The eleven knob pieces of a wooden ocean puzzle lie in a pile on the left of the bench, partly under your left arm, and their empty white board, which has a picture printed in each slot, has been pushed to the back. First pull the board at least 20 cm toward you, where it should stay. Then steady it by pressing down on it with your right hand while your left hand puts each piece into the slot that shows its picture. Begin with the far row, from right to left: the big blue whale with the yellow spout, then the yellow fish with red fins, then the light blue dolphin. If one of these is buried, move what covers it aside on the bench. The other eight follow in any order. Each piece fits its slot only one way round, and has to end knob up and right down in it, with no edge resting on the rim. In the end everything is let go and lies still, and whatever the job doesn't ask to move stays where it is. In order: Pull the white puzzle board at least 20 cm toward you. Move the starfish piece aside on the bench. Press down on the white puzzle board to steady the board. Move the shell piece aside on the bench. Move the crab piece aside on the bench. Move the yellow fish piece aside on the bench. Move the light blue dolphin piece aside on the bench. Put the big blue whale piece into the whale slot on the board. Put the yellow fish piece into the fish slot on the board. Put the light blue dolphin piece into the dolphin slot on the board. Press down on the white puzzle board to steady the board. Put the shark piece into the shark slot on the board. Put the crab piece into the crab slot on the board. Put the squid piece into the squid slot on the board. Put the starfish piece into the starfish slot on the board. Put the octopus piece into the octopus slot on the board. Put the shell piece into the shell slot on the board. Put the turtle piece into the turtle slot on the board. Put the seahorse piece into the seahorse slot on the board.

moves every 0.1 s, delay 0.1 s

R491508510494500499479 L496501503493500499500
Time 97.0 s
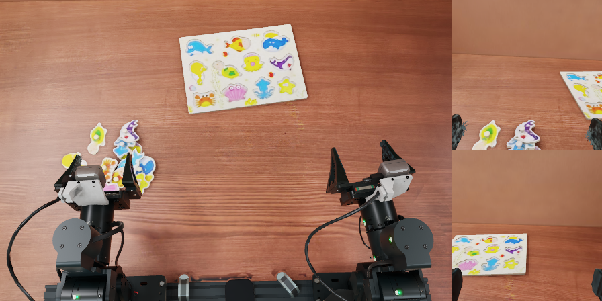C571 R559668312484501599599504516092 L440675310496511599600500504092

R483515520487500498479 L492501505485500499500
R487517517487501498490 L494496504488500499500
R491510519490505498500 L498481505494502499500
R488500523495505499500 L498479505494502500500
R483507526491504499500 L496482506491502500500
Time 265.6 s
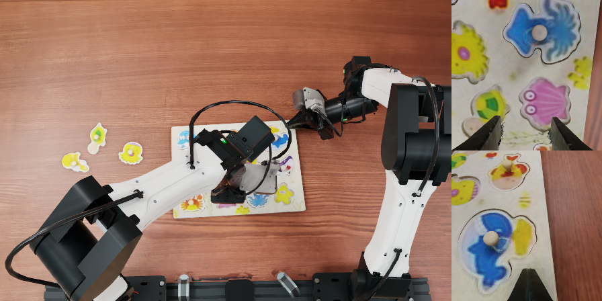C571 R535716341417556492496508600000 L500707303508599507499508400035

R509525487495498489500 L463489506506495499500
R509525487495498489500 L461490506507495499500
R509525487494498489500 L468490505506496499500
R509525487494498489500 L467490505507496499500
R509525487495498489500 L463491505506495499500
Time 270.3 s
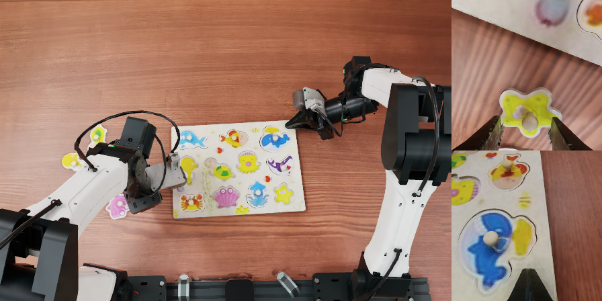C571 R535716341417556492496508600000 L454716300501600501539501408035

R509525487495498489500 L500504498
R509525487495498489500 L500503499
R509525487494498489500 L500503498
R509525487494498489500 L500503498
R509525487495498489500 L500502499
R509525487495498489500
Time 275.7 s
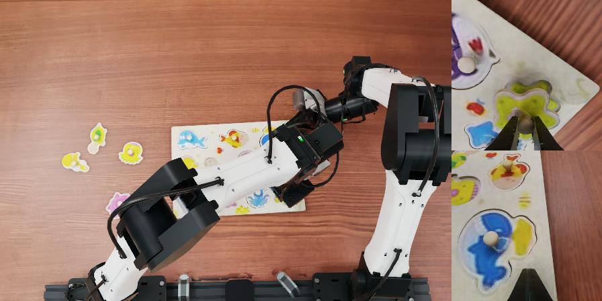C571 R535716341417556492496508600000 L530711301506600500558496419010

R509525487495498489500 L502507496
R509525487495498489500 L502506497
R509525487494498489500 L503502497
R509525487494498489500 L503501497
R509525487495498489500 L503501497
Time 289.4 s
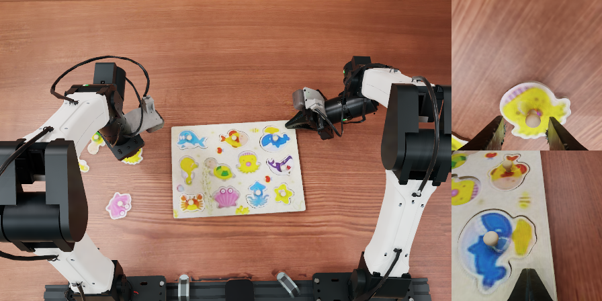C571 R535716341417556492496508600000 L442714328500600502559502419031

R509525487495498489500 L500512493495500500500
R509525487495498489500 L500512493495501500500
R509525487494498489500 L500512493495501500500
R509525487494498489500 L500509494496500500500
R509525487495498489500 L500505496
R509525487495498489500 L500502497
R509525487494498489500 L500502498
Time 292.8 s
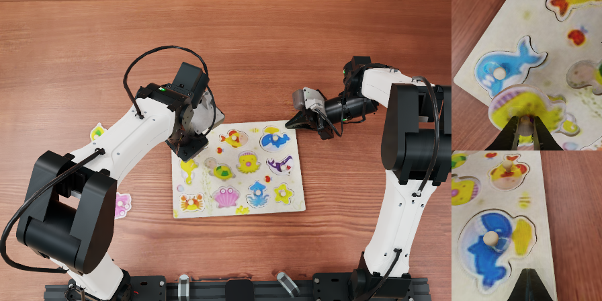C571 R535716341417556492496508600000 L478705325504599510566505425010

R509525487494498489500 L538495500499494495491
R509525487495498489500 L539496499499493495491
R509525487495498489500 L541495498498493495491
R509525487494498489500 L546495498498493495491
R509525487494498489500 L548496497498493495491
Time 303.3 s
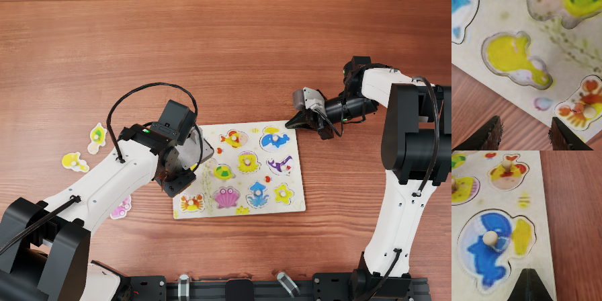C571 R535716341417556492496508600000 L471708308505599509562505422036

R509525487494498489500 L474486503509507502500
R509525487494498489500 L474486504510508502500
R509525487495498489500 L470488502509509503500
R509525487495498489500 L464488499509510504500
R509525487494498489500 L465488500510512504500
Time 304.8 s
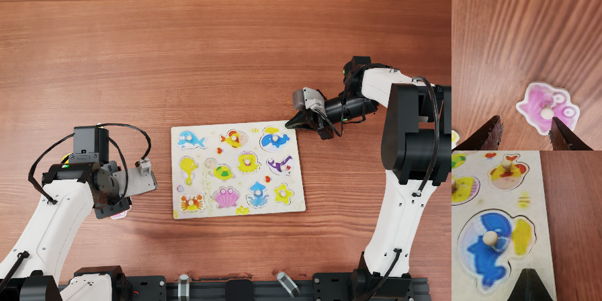C571 R535716341417556492496508600000 L439710299498599515532515406036

R509525487495498489500 L495499502501500500500
R509525487495498489500 L496498503
R509525487494498489500 L497499503501499500500
R509525487494498489500 L498499504501499499500
R509525487495498489500 L498499504500499499500
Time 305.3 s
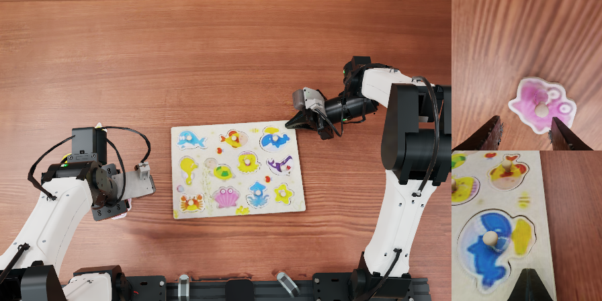C571 R535716341417556492496508600000 L438712297498599511530511405036

R509525487495498489500 L498496506
R509525487494498489500 L499493507504498500500
R509525487494498489500 L499491509505498500500
R509525487495498489500 L499491509505498500500
R509525487495498489500 L498491509505498500500
R509525487494498489500 L499491509505498500500
R509525487494498489500 L499491509505498500500
R509525487495498489500 L499492508505498500500
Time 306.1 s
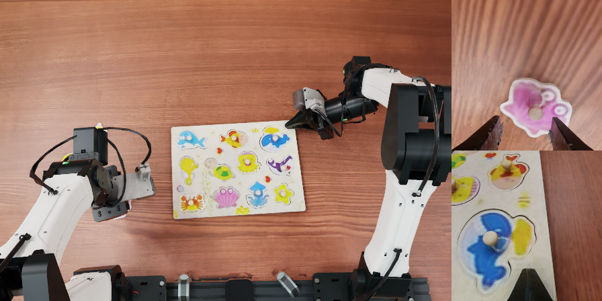C571 R535716341417556492496508600000 L438713297499600508530508405036

R509525487495498489500 L499494507504499500500
R509525487494498489500 L499495506503499499500
R509525487494498489500 L499497505
R509525487495498489500 L500497504
R509525487495498489500 L501498503
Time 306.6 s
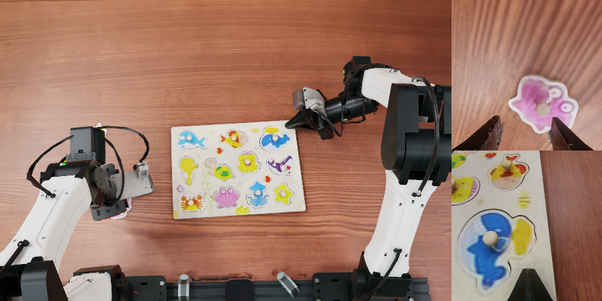C571 R535716341417556492496508600000 L438712298498599511531511406036

R509525487494498489500 L501499502
R509525487495498489500 L501499502
R509525487495498489500
R509525487494498489500
R509525487494498489500
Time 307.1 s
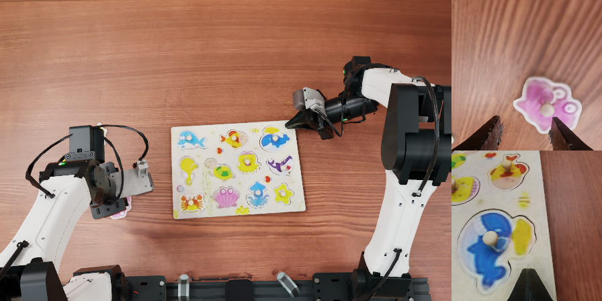C571 R535716341417556492496508600000 L438711299499599512531512406036

R509525487495498489500
R509525487495498489500 L501505497497500500500
R509525487494498489500 L501509495494500500500
R509525487494498489500 L502512493492500500500
R509525487495498489500 L502512493493500500500
R509525487495498489500 L502508495495500500500
R509525487494498489500 L502508494495500500500
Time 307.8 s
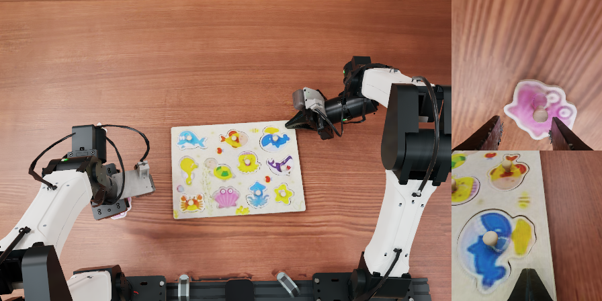C571 R535716341417556492496508600000 L438714297500600507531506405036

R509525487494498489500 L502509494494500500500
R509525487495498489500 L501510493494500500500
R509525487495498489500 L501509493494500500500
R509525487494498489500 L501506494496500500500
R509525487494498489500 L502505496497500500500
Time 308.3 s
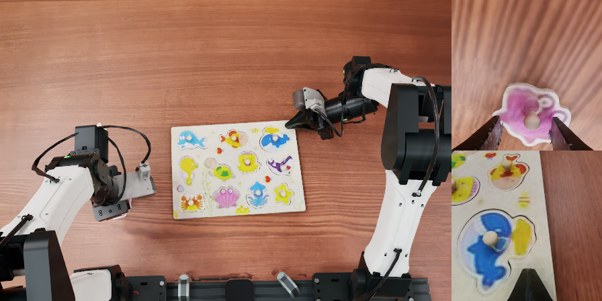C571 R535716341417556492496508600000 L438716296500600502531501405036

R509525487495498489500 L502503497
R509525487495498489500 L502503496
R509525487494498489500 L501503497
R509525487494498489500 L501503497
R509525487495498489500 L501503497
R509525487495498489500 L501502498
R509525487494498489500 L501501498
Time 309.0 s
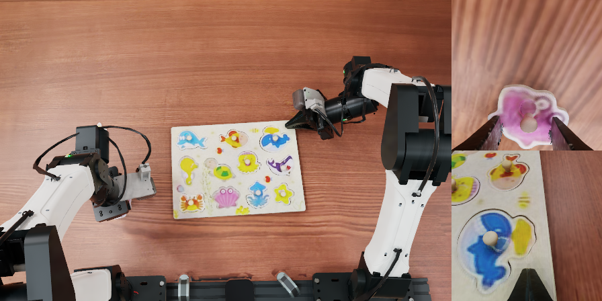C571 R535716341417556492496508600000 L438717295500600500532500405036

R509525487494498489500
R509525487495498489500
R509525487495498489500
R509525487494498489500
R509525487494498489500
R509525487495498489500
R509525487495498489500
R509525487494498489500 L499501499500500500464
R509525487494498489500 L499501499500500501464
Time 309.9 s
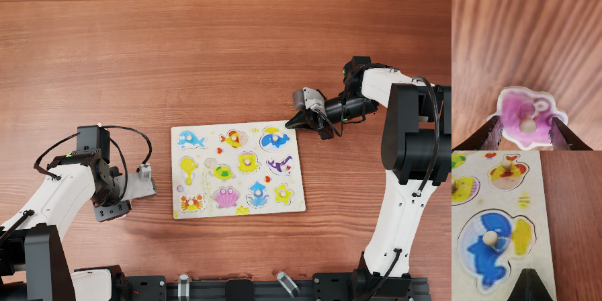C571 R535716341417556492496508600000 L439717295500600500532500405024

R509525487495498489500 L500501499499500500489
R509525487495498489500 L500501497499500500491
R509525487494498489500 L499501498499500500491
R509525487494498489500 L499501499500500501491
R509525487495498489500 L499496502502500501491
R509525487495498489500 L499492504505500501491
R509525487494498489500 L498480512512500502491
R509525487494498489500 L498469518519500502491
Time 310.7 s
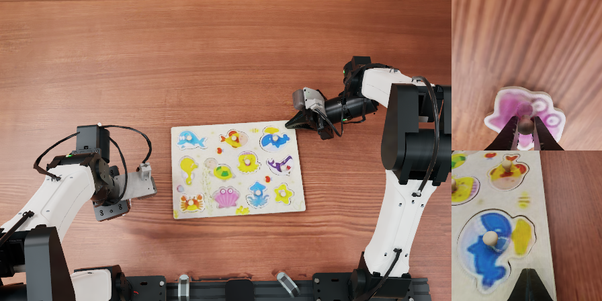C571 R535716341417556492496508600000 L438716296500600502532502405010

R509525487495498489500 L498475513515500502491
R509525487495498489500 L499487505507500501491
R509525487494498489500 L499498499
R509525487494498489500
R509525487495498489500
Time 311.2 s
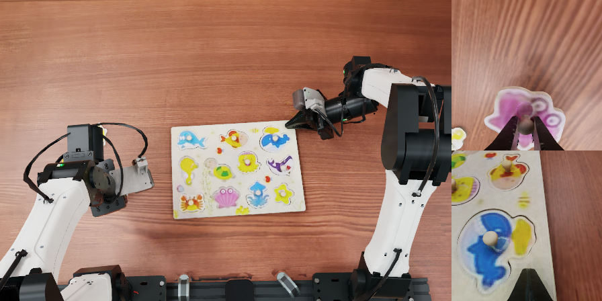C571 R535716341417556492496508600000 L438709301499599517531516406010

R509525487495498489500
R509525487494498489500
R509525487494498489500
R509525487495498489500 L506497501502497499491
R509525487495498489500 L512494502503493497491
R509525487494498489500 L517492504504489496491
R509525487494498489500 L519492504504487495491
R509525487495498489500 L521493503503485494491
R509525487495498489500 L521495503502484493491
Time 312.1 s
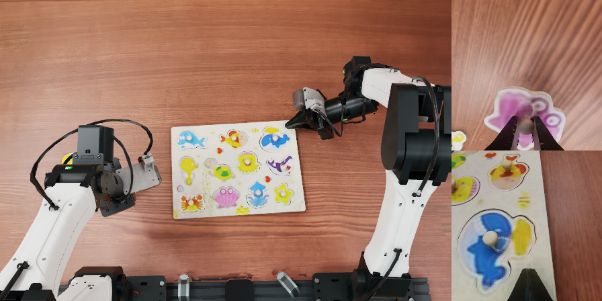C571 R535716341417556492496508600000 L444707301500598521538519410010

R509525487494498489500 L521496503501483493491
R509525487494498489500 L522496503500483493491
R509525487495498489500 L522496503500483493491
R509525487495498489500 L522496504499483493491
R509525487494498489500 L522496506499483493491
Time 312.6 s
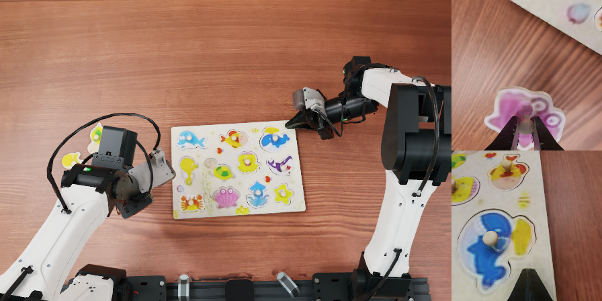C571 R535716341417556492496508600000 L452707300504598521554516417010

R509525487494498489500 L522496507499483493491
R509525487495498489500 L522494509499482493491
R509525487495498489500 L523493510499482493491
R509525487494498489500 L523492510499483493491
R509525487494498489500 L523493509499483493491
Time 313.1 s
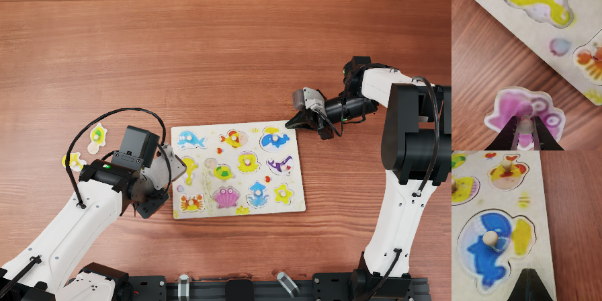C571 R535716341417556492496508600000 L459707300505598517569509428010

R509525487495498489500 L523493508499483494491
R509525487495498489500 L523494508499483494491
R509525487494498489500 L523494508499483494491
R509525487494498489500 L522494509499483494491
R509525487495498489500 L522493509499483494491
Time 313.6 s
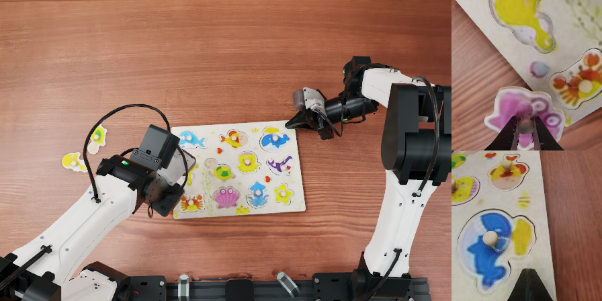C571 R535716341417556492496508600000 L466707299506599515581504441010

R509525487495498489500 L522493509499483494491
R509525487494498489500 L522494508499484494491
R509525487494498489500 L522494508498484494491
R509525487495498489500 L527494508498480494491
R509525487495498489500 L532494508497475493491
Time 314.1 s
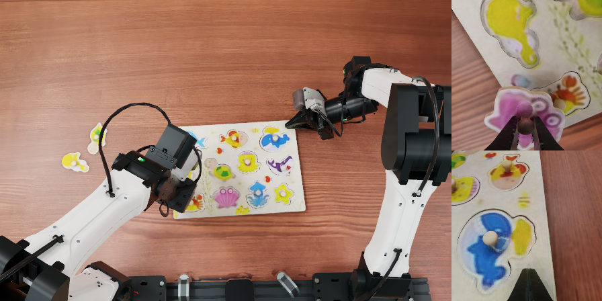C571 R535716341417556492496508600000 L473707300507599514590499457010

R509525487494498489500 L534495507496472492491
R509525487494498489500 L533495507496469492491
R509525487495498489500 L532495506496469493491
R509525487495498489500 L532495506496468493491
R509525487494498489500 L530495506496468493491
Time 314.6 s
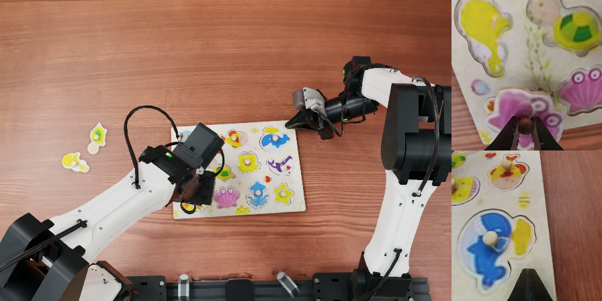C571 R535716341417556492496508600000 L483707300508599511599493487010

R509525487494498489500 L528496506496468493491
R509525487495498489500 L527496506495468494491
R509525487495498489500 L527497505495468494491
R509525487495498489500 L525499505495469495491
R509525487494498489500 L523501504495469495491
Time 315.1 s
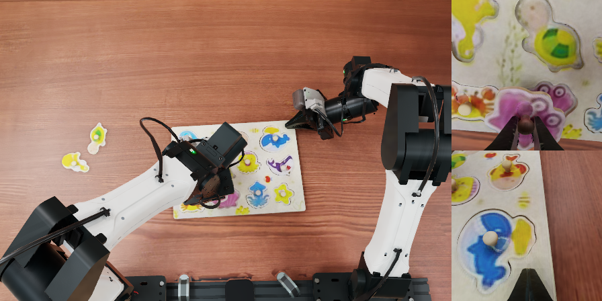C571 R535716341417556492496508600000 L492707301509599510596489525010

R509525487494498489500 L520503504495469496491
R509525487495498489500 L518505503495469497491
R509525487495498489500 L514506503495469498491
R509525487494498489500 L512507503495471498491
R509525487494498489500 L510504504496478498491
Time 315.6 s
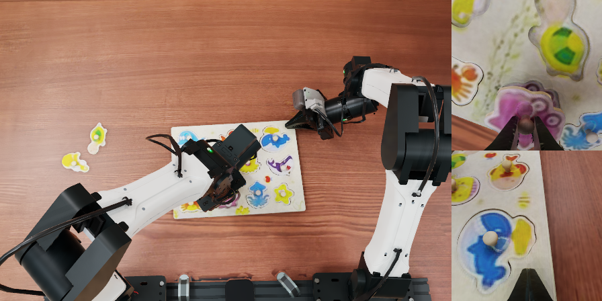C571 R535716341417556492496508600000 L496710300506600506581491558010

R509525487495498489500 L509504504497478498491
R509525487495498489500 L509504504497477499491
R509525487494498489500 L508503503498481499491
R509525487494498489500 L508503503498487499491
R509525487495498489500 L507503503499492499491
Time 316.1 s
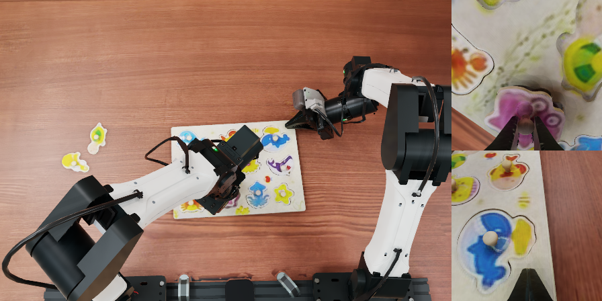C571 R535716341417556492496508600000 L495713300504600504563495578010

R509525487495498489500 L507503503499495499491
R509525487494498489500 L507502504499497499491
R509525487494498489500 L507501503
R509525487495498489500 L507500504
R509525487495498489500 L508500504
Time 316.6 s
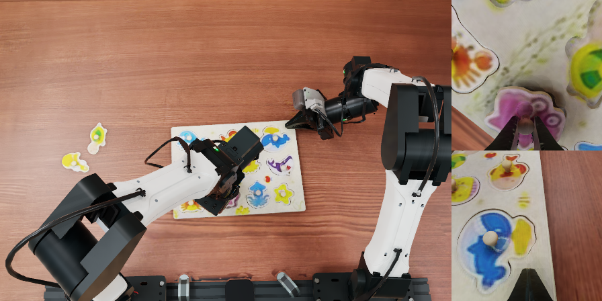C571 R535716341417556492496508600000 L495714299503600503559496581010

R509525487494498489500 L508500505
R509525487494498489500 L507499504
R509525487495498489500 L504499502
R509525487495498489500 L503499501
R509525487494498489500
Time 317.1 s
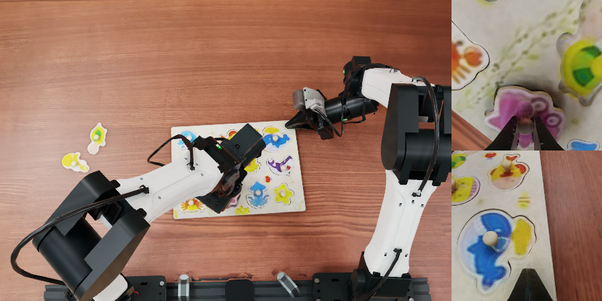C571 R535716341417556492496508600000 L497714300504600502558496581010

R509525487494498489500
R509525487495498489500
R509525487495498489500
R509525487494498489500
R509525487494498489500 L501501499
R509525487495498489500 L502502499500501501491
R509525487495498489500 L501504498
R509525487494498489500 L500505499499501502491
R509525487494498489500 L498505499
R509525487495498489500 L498506499498500502491
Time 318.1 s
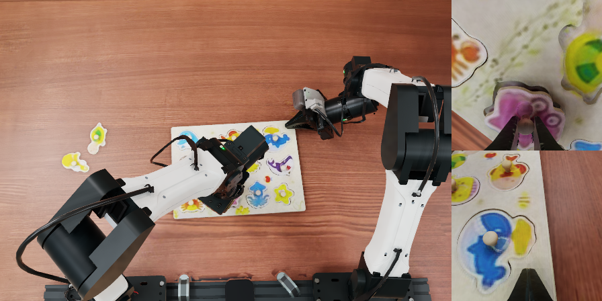C571 R535716341417556492496508600000 L498715300503600501559497581010

R509525487495498489500 L498505498
R509525487494498489500 L498505499
R509525487494498489500 L497505499
R509525487495498489500 L497505498
R509525487495498489500 L497505498
R509525487494498489500 L497505498
R509525487494498489500 L497505498
R509525487495498489500 L497505498
R509525487495498489500 L497505498
R509525487494498489500 L497505498
R509525487494498489500 L493505498498503503491
R509525487495498489500 L490505498497506503491
R509525487495498489500 L489505498497508503491
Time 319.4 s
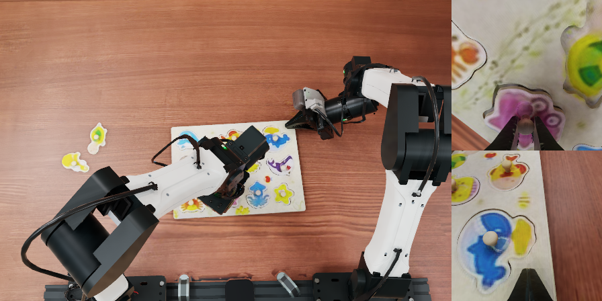C571 R535716341417556492496508600000 L498716300502600500559498580010

R509525487495498489500 L490505498497500503491
R509525487494498489500 L490505498497490503491
R509525487494498489500 L490505498498497504491
R509525487495498489500 L490505498499506504491
R509525487495498489500 L493505497499503503491
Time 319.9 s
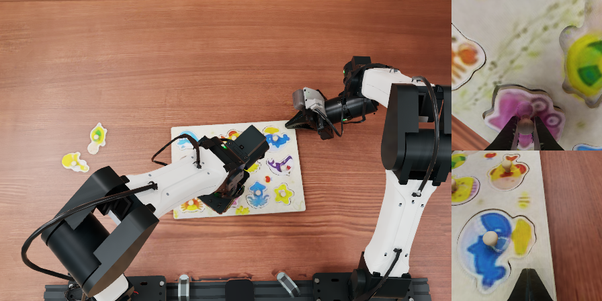C571 R535716341417556492496508600000 L498716300502600500560498580010

R509525487494498489500 L496505497499496502491
R509525487494498489500 L496505497498495502491
R509525487495498489500 L494505497498495503491
R509525487495498489500 L494505497498497503491
R509525487494498489500 L494505498499498503491
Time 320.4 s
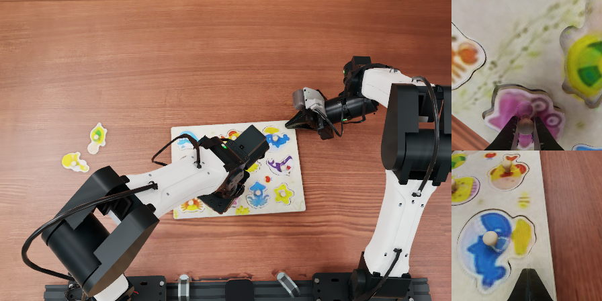C571 R535716341417556492496508600000 L498716300502600500559498581010

R509525487494498489500 L494505497499499503491
R509525487495498489500 L494505497499499503491
R509525487495498489500 L494505497498499503491
R509525487494498489500 L493505497498499503491
R509525487494498489500 L494505497499499503491
R509525487495498489500 L492505495498497503491
R509525487495498489500 L490504492496495504491
R509525487495498489500 L490504492496495504491
R509525487494498489500 L490504492497503504491
